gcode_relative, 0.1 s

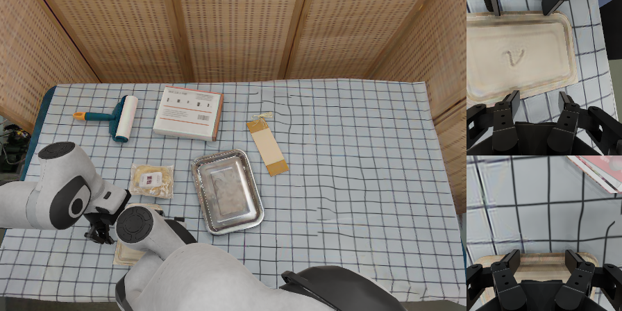R 300 214 19, 1 11 -99, -100 4 -1, 60. L 313 337 40, -38 -9 -92, -91 21 36, 50. Camera 231 -4 870, 37 1 -93, 5 -100 1

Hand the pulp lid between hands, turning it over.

T1 G91 G1 X0.0 Y0.0 Z0.0 A0.0 B0.0 C0.0 S60.5
T2 G91 G1 X0.0 Y0.0 Z0.0 A0.0 B0.0 C0.0 S50.0
